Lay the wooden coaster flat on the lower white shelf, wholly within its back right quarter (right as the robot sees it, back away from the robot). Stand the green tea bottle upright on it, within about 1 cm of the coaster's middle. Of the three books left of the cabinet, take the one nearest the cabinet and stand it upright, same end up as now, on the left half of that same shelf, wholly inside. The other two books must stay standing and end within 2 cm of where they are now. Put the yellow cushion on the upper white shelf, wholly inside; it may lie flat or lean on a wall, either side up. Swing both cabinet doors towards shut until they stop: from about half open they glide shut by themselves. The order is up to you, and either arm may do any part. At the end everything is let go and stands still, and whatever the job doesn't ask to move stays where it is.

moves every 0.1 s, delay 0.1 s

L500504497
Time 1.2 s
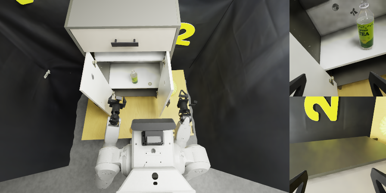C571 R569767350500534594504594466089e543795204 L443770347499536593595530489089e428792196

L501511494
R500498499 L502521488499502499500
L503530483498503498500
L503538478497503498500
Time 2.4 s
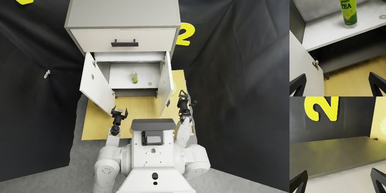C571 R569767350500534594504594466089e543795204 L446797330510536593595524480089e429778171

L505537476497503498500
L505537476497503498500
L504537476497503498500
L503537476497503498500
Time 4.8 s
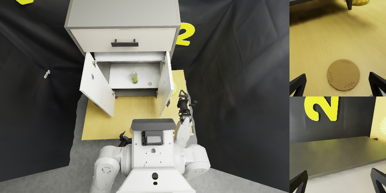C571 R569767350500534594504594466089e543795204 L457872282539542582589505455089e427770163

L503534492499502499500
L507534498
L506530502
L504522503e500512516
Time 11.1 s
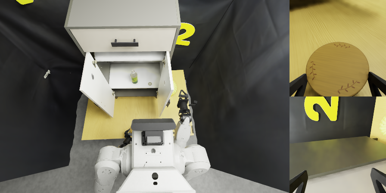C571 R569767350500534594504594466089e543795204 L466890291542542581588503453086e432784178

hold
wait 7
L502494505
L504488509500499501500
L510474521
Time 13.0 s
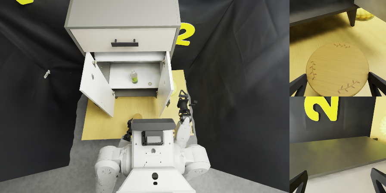C571 R569767350500534594504594466089e543795204 L477858315535544583591504459086e436783176

L520449541502497499500
L520450540502497500500
L520450540502497500500
L519454539502498499500
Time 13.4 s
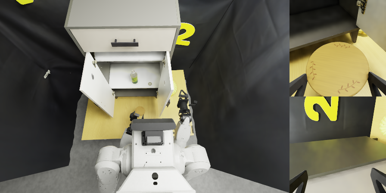C571 R569767350500534594504594466089e543795204 L484840330532544584593504463086e441787182

L518456538502498499500
L516460537
L517463536502498500500
L516468534
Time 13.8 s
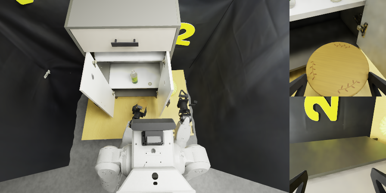C571 R569767350500534594504594466089e543795204 L490825343530543585594504465086e447793191

L516472533
L515475532
L515476532
L515479532
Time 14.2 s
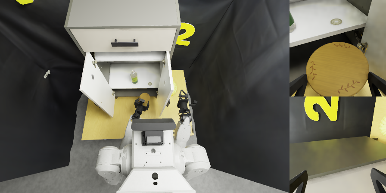C571 R569767350500534594504594466089e543795204 L495815355529543586594504466086e452797203

L515481532
L514486534
L513488535
L512494536500501500500e502505540
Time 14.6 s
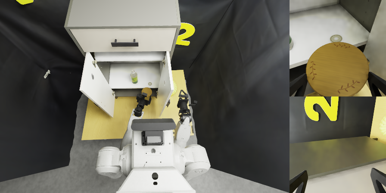C571 R569767350500534594504594466089e543795204 L500809366529542586594504466086e456800215

L512496536e499504541
L510499538501502501500
L507501539
L508502539501502500500
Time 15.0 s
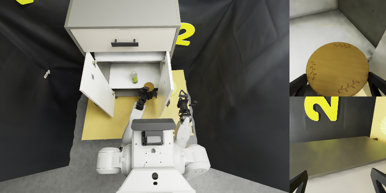C571 R569767350500534594504594466089e543795204 L504810381531543585593504464086e458801232

L510501538
L511500539501502500500
L511499539
L510499539
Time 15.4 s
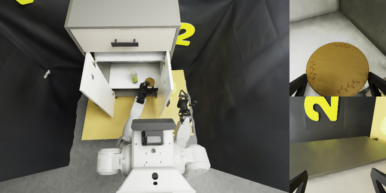C571 R569767350500534594504594466089e543795204 L506812393533544584592505462086e459801244

L510499539e502493539
L509500538501499499500e502492539
L507499539501497500500
L504500540501496501500
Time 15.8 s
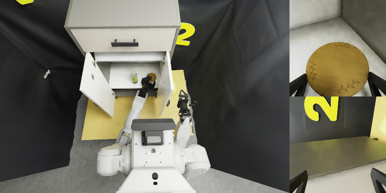C571 R569767350500534594504594466089e543795204 L510814407533543584592504462086e461798258

L506500540501496500500
L510498539501496499500
L508498536501496500500e507486535
L506497525e498490526
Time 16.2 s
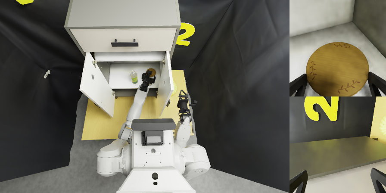C571 R569767350500534594504594466089e543795204 L510816422527543586595504468086e465794270

L503496521501499500500
L497498522501497500500
L500502519500497501500
L505500514e498492517
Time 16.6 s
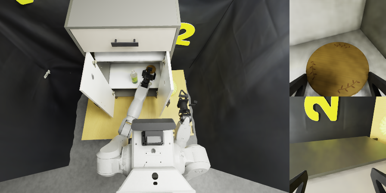C571 R569767350500534594504594466089e543795204 L510817430524544587596504471086e465791278

L507495510e494494513
L503496510502499500500
L495501510
L498505508
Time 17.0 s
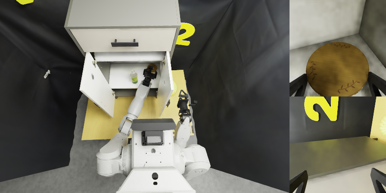C571 R569767350500534594504594466089e543795204 L512817433524543587596504472086e465789282

L502503507e494495510
L502498506e492496510
L502498505
L496501505
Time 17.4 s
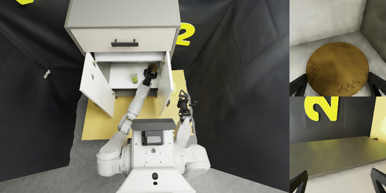C571 R569767350500534594504594466089e543795204 L514819434524543587596503472086e464788284

L497502503500499501514
L499500502500499500505
L500498502
L500498502
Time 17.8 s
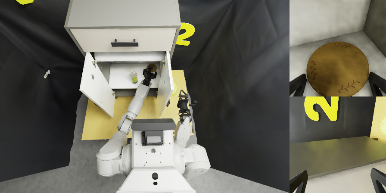C571 R569767350500534594504594466089e543795204 L512820435523543587596503473089e464787285

L500498501
L500498501e496499503
Le496499503
L500498501
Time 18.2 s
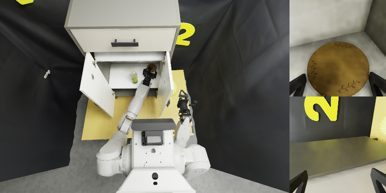C571 R569767350500534594504594466089e543795204 L513820435523543587596503473089e464787285

L498499501
hold
hold
hold
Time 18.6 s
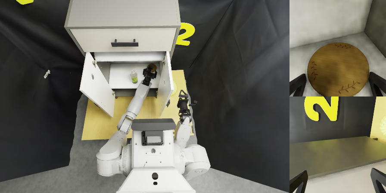C571 R569767350500534594504594466089e543795204 L512819435523543588596503473089e463787285

hold
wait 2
L500498497
L499496494
L497493485
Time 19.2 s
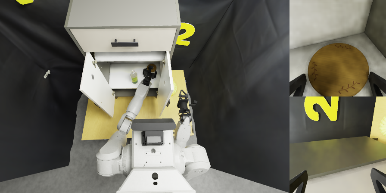C571 R569767350500534594504594466089e543795204 L512818435523542588596504473089e462788285

L495493476500501500500
L494499467500503500500e477515474
L494502463499504500500e474515471
L493501462499505501500
